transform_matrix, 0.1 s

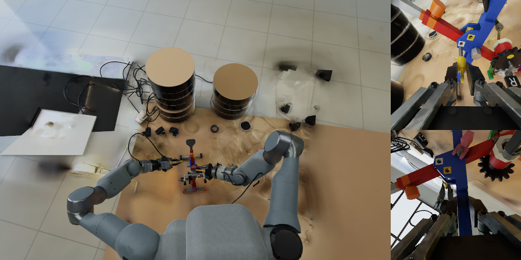R 371 48 232, 27 84 -47, -84 -4 -54, 18. L 432 132 203, 21 -86 -47, -93 -4 -35, 13. Camera 66 52 1517, 40 -2 -92, -5 -100 0
right matrix: 0.474 -0.839 0.267 0.371 -0.538 -0.036 0.842 0.048 -0.697 -0.543 -0.469 0.232; gripper: 0.018
left matrix: -0.285 -0.935 0.213 0.432 -0.511 -0.041 -0.859 0.132 0.811 -0.353 -0.466 0.203; gripper: 0.013

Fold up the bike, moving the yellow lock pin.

right matrix: 0.429 -0.874 0.228 0.388 -0.535 -0.042 0.844 0.049 -0.728 -0.484 -0.486 0.243; gripper: 0.000
left matrix: -0.239 -0.953 0.188 0.443 -0.510 -0.042 -0.859 0.133 0.826 -0.301 -0.476 0.207; gripper: 0.000
